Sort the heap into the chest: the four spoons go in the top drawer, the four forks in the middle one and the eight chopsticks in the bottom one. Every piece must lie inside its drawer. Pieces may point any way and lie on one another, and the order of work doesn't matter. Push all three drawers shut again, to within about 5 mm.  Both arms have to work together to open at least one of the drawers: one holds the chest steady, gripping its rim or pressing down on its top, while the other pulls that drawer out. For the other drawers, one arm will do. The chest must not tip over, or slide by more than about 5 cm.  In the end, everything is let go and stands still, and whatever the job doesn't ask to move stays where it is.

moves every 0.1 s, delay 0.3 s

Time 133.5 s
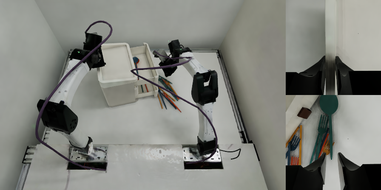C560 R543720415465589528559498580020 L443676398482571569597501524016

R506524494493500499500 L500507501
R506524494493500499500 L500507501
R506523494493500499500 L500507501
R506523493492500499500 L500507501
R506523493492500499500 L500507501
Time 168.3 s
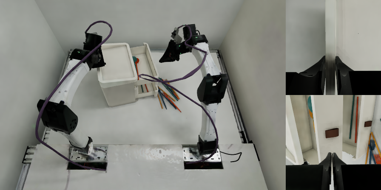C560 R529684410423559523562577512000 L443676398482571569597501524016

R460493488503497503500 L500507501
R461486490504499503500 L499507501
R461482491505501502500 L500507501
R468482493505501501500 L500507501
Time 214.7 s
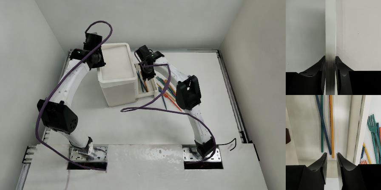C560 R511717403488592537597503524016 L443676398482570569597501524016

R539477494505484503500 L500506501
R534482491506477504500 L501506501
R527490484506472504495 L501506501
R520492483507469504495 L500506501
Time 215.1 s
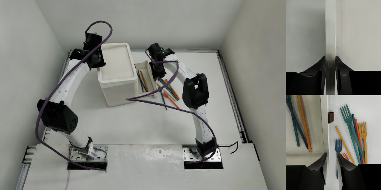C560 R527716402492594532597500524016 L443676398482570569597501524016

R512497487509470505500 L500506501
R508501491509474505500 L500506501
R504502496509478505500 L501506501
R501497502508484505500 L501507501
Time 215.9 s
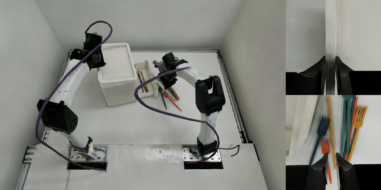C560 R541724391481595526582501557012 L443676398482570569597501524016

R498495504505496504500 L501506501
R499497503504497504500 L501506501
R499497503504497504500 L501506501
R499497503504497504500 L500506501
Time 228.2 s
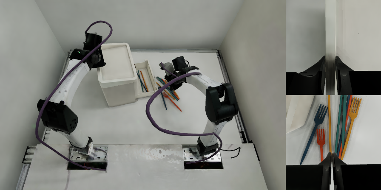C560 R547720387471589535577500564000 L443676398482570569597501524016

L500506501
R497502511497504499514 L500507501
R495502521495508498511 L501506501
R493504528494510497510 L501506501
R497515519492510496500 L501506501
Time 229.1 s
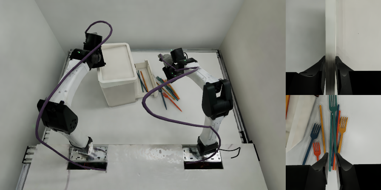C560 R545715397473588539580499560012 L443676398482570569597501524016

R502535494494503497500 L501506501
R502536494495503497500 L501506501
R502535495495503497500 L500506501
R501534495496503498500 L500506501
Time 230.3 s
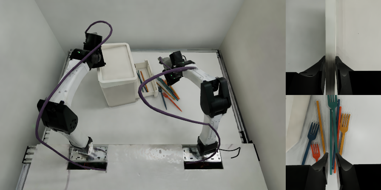C560 R545721397474589537582500558012 L443676398482570569597501524016

R501524494495502498500 L501506501
R501524494495502498500 L501506501
R501524494495502498500 L500506501
R502524494495502497500 L500506501
R502524494495502497500 L500506501
R502524494495502497500 L501506501
R502524494495502497500 L501506501
R502524494495502497500 L501506501
R501522494496502498500 L500506501
R500515495497502499500 L500506501
R499505498 L500506501
R498498502 L501506501
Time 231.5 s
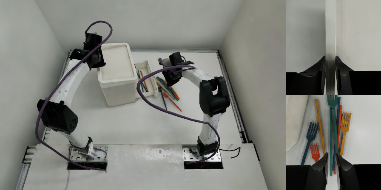C560 R546725396475591534582501557012 L443676398482570569597501524016

R498498502 L501506501
R498498501 L501506501
R498498501 L500506501
R498498501 L500506501
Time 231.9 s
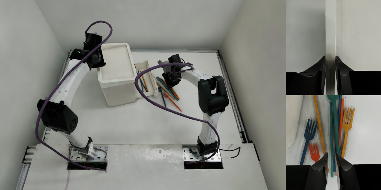C560 R546728395477592532583501556012 L443676398482570569597501524016

R498498501 L500506501
R497502501 L501506501
R495505501 L501506501
R495508501 L501507501
R496508500 L500506501
R499510499 L500506501
R500511499 L500506501
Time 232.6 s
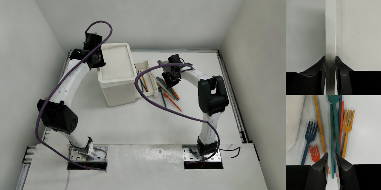C560 R545728395476591534583501556012 L443676398482570569597501524016

R501512499 L501506501
R501510500 L501506501
R501507500 L501507501
R500504500 L500506501
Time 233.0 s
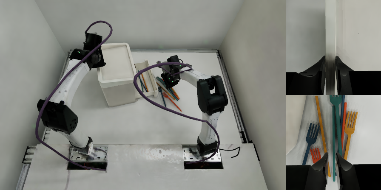C560 R544730395476591534583501556012 L443676398482570569597501524016

R500503500 L500506501
R501503499 L500506501
R501503499 L501506501
R501503499 L501506501
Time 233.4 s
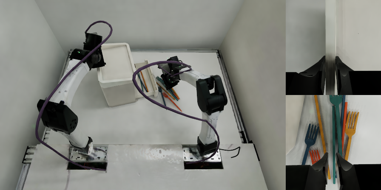C560 R544731395476591534583501556012 L443676398482570569597501524016

R501503499 L501506501
R501503499 L501506501
R501503499 L500506501
R501503499 L500506501
R501503499 L500506501
R501502499 L501506501
L501506501
L501506501
L500506501
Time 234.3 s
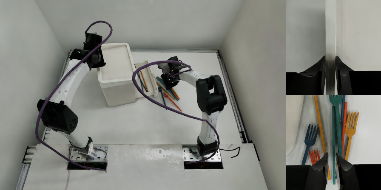C560 R544732395476591533583501556012 L443676398482570569597501524016

R501503500 L500506501
R502505501 L500507501
R502508501 L501506501
R502509501 L501506501
R502507501 L501506501
R501507502 L501506501
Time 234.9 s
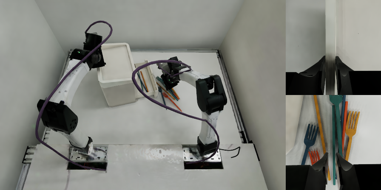C560 R544733395476591533583501556012 L443676398482570569597501524016

R501507502 L501506501
R501507503 L500506501
R502508502 L500506501
R502511501 L500506501
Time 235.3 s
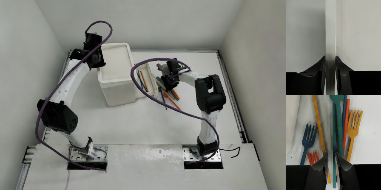C560 R545735395476592533583501556012 L443676398482570569597501524016

R502509501 L501506501
R500500500 L501506501
R500500500 L501507501
L500506501
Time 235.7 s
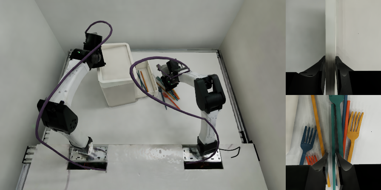C560 R544737395476591534583501556012 L443676398482570569597501524016

L500506501
R500500499500500500489 L500506501
R500500499500500500489 L501506501
R500500499499500500494 L501506501
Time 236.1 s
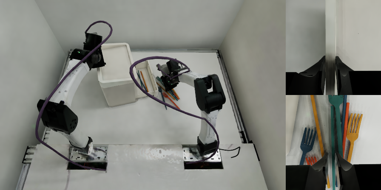C560 R544737396476591534583501556012 L443676398482570569597501524016

L501506501
L500506501
L500506501
R502492497 L500507501
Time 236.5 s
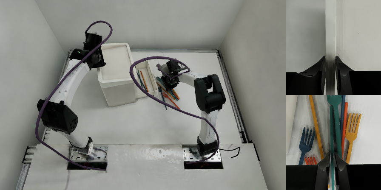C560 R545737396477591535583500555005 L443676398482570569597501524016

R503485494 L501506501
R504473493 L501506501
R505462491 L501506501
R505449492 L500506501
R503438498503500501496 L500506501
R501445504505500502496 L500507501
R500458504505500502496 L501506501
R501474501503500501496 L501506501
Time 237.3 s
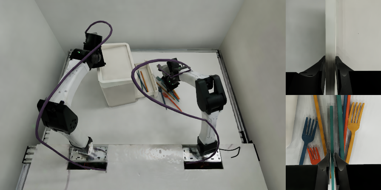C560 R546733393478593530583502555005 L443676398482570569597501524016

R502482499 L501506501
R502482502503500501496 L500506501
R501482504504500502496 L500506501
R501481505504500502496 L500506501
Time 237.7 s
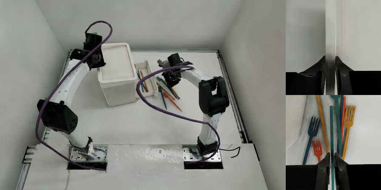C560 R546725393478592531583501555005 L443676398482570569597501524016

R500481505504500502496 L501506501
R500481505504499502496 L501506501
R499481505505499502496 L501506501
R499481506505499502496 L500506501
R499481506505499502496 L500506501
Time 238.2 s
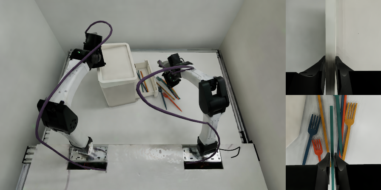C560 R546725392478593530583501555005 L443676398482570569597501524016

R500481506505500502496 L500506501
R500481506505500502496 L501506501
R500481506505500502496 L501506501
R500481506505499502496 L501506501
R500481506505500502496 L501506501
R499481506505499502496 L500506501
R499482506505499502496 L500506501
R499482506505499502496 L500506501
R499481506505499502496 L501506501
R499481506505500502496 L501507501
R499482506505500502496 L501506501
R499482506505500502496 L500506501
R499481506505499502496 L500506501
R490476517504504506496 L500506501
R482471528503508510496 L501507501
R477469534502511512496 L501506501
R473478534498513514496 L501506501
R474489527493514514496 L500506501
R476494521491513513496 L500506501
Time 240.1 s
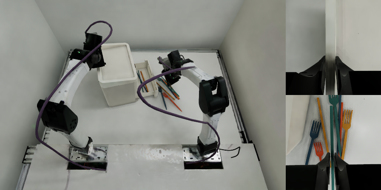C560 R543719398476591535585502552005 L443676398482570569597501524016

R473490522492513513496 L500506501
R470486522493513514496 L501506501
R469485523493513514496 L501506501
R462490515494511513496 L501506501
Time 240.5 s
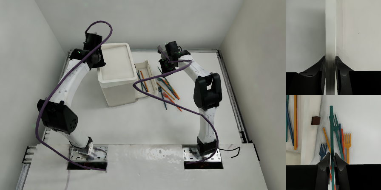C560 R536715409471588537590513541005 L443676398482570569597501524016

R455495506493509511496 L501506501
R451498499493507509496 L500506501
R447500493494504507496 L500507501
R449502489496503505496 L500507501
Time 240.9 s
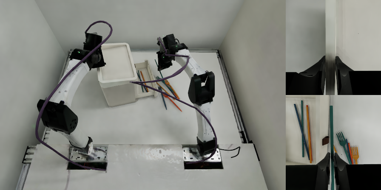C560 R530710418466585540593522530005 L443676398482570569597501524016

R456504487496503503496 L501506501
R462514489498503501496 L501506501
R466524493 L501506501
R477526497 L500506501
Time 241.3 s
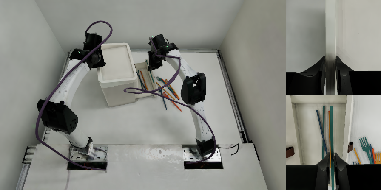C560 R513710416462584538592531525005 L443676398482570569597501524016

R483532501 L500506501
R489532504 L500506501
R492532506 L501506501
R492528506 L501506501
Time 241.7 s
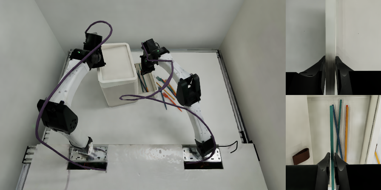C560 R503715412461585535592532524005 L443676398482570569597501524016

R491522506503501501496 L501506501
R492518505503500501496 L501506501
R493517504 L501507501
R495517504 L500506501
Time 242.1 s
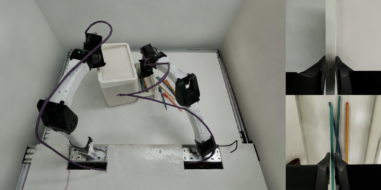C560 R501723412463586535592531522004 L443676398482570569597501524016

R495517504 L500506501
R495518502 L500506501
R496518501 L501506501
R496516501 L501506501
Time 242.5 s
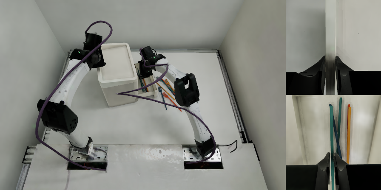C560 R500726412462585537592532522004 L443676398482570569597501524016

R496512502501500500514 L501506501
R497510502501500500513 L500507501
R497509502501500500511 L500507501
R497508501 L500506501
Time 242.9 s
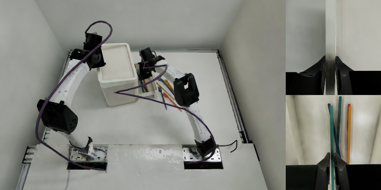C560 R500729412462585536592532523005 L443676398482570569597501524016

R498508501 L501506501
R498509500 L501506501
R498509500 L501506501
R498509500 L500507501
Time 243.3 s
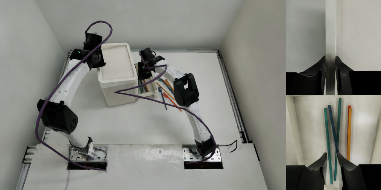C560 R500729413461585537592532523017 L443676398482570569597501524016

R498508501 L500506501
R498508501 L500506501
R498507500 L501507501
R498508500 L501506501
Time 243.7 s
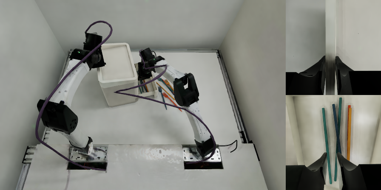C560 R500729413461585537592532523017 L443676398482570569597501524016

R498508500 L501506501
R498508500 L501506501
R498507501 L500506501
R498507501 L500506501
R498506501 L500506501
R498506500 L501506501
R498506500 L501506501
R498506500 L501506501
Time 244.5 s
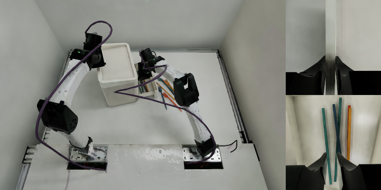C560 R500730413461584537592532523017 L443676398482570569597501524016

R498506500 L500506501
R498506500 L500506501
R499506500 L500506501
R499505500 L501506501
R500505500 L501506501
R500504500 L501506501
R500504500 L500506501
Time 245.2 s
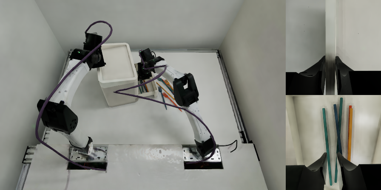C560 R499730413461584537592532523017 L443676398482570569597501524016

R500504501 L500506501
R499503501 L500506501
R499503501 L501506501
R499503501 L501506501
R499502501 L501506501
R499502501 L501506501
L500506501
L500506501
L500506501
R501484501 L501506501
R503468502 L501506501
R509450504 L501506501
R515437506 L500506501
R530447506 L500506501
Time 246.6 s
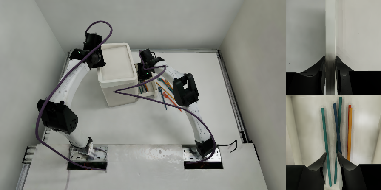C560 R499731412462585537592532523017 L443676398482570569597501524016

R543464504497500498500 L501506501
R550479502496500497500 L501506501
R553480501497498498500 L501506501
R549476501501495499500 L500507501
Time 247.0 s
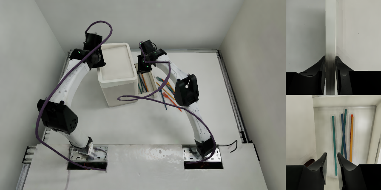C560 R500716416461583540592532523017 L443676398482570569597501524016

R545474497502492500500 L501506501
R543473487504487497500 L500506501
R544475480506484494500 L501506501
R544480479507484492500 L500506501
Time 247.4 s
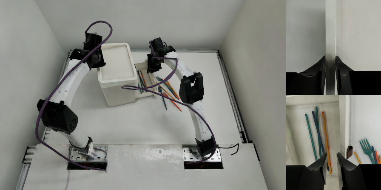C560 R516718418466587536594530518016 L443676398482570569597501524016

R538482476509481491500 L501506501
R529482474511478490500 L500506501
R520482479511481492500 L500506501
R519482478511480491500 L500506501
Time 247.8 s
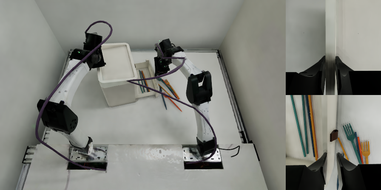C560 R528718411467589530593525528016 L443676398482570569597501524016

R519484477512479491500 L501506501
R516486480510482492500 L501506501
R514492480509483493500 L501506501
R510494487510484494500 L500506501
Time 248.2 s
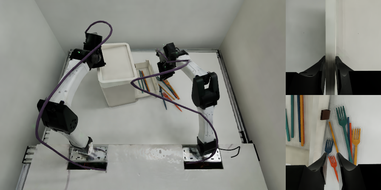C560 R535719403470591528589516543016 L443676398482570569597501524016

R511501485509485494500 L500506501
R509497489507488495500 L500506501
R504495497508491498500 L500506501
R501493504508494500500 L501506501
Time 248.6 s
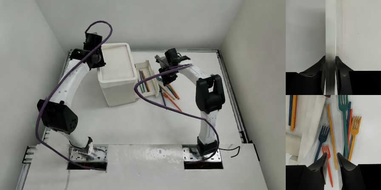C560 R540722395473593527583508556016 L443676398482570569597501524016

R500495503507496500500 L501506501
R499494503506496501500 L501506501
R499494503505497501500 L500506501
R499495502505497501500 L500506501
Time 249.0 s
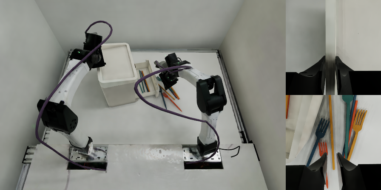C560 R542726392475593527579504561016 L443676398482570569597501524016

R499496501504497501500 L500506501
R500498500503497500500 L500506501
R500495501503497500500 L500506501
R500493501503497500500 L501506501
